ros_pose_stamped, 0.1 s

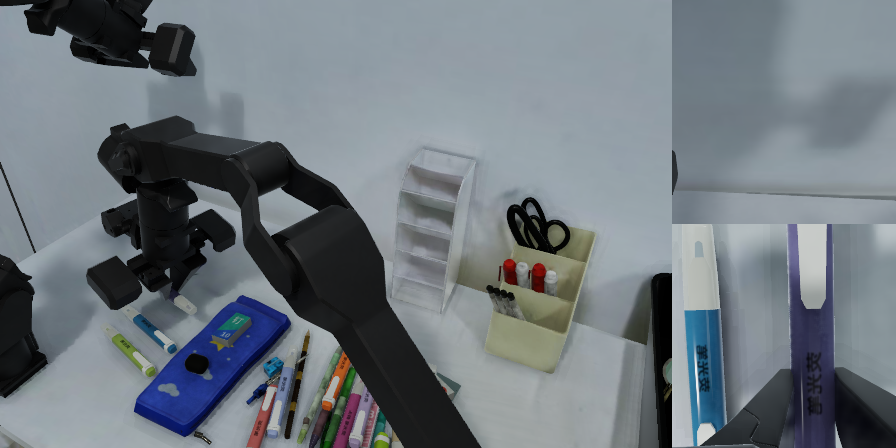R 173 195 49, 6 23 -97, 97 -26 0, 10. L 358 311 290, 78 -1 -63, 0 -100 2, 86. Camera -221 -263 536, 74 38 -56, 45 -89 0
right_pose: {position: {x: 0.1730, y: 0.1954, z: 0.0487}, orientation: {x: -0.787, y: -0.604, z: -0.097, w: 0.073}}
right_gripper: {position: 0.0098}
left_pose: {position: {x: 0.3584, y: 0.3110, z: 0.2898}, orientation: {x: 0.903, y: 0.006, z: 0.430, w: 0.010}}
left_gripper: {position: 0.0860}

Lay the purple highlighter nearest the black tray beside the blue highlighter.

right_pose: {position: {x: 0.1734, y: 0.1983, z: 0.0332}, orientation: {x: -0.788, y: -0.604, z: -0.098, w: 0.074}}
right_gripper: {position: 0.0039}
left_pose: {position: {x: 0.3584, y: 0.3110, z: 0.2896}, orientation: {x: 0.902, y: 0.007, z: 0.431, w: 0.010}}
